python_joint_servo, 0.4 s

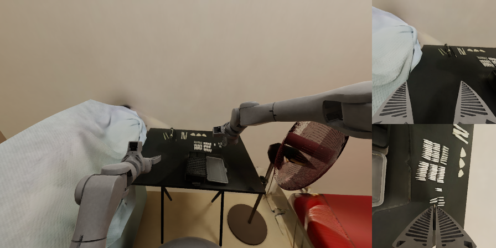R joints 19 -35 -115 -79 27 -39 23, 604 -205 45, 56 -1 -83, 83 -1 56, 2. L joints 81 -1 2 -136 1 67 1, 441 216 83, 84 0 -54, 0 -100 0, 119. Base. Camera -117 25 598, 86 0 -50, 0 -100 0
right.servo_j([0.325, -0.607, -2.006, -1.378, 0.466, -0.683, 0.396])
right.gripper.move(0.002)
left.servo_j([1.422, -0.022, 0.033, -2.366, 0.025, 1.165, 0.015])
left.gripper.move(0.119)
base.move(0.000, 0.000, 0.000)

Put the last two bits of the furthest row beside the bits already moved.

right.servo_j([0.306, -0.607, -2.005, -1.353, 0.457, -0.658, 0.376])
right.gripper.move(0.000)
